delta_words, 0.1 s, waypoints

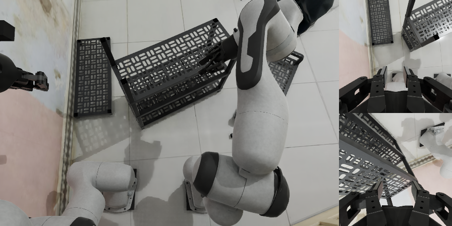R 129 679 438, -69 72 -12, -17 -32 -93, 50. L -316 443 232, 0 96 28, 100 0 0, 30. Camera 1190, 1 94 35, 100 -1 0

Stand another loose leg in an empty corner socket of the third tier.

R right 95 down 85 away 12 tipnear 13 cw 18 tipright 10 close 1 L right 0 tipaway 0 close 1
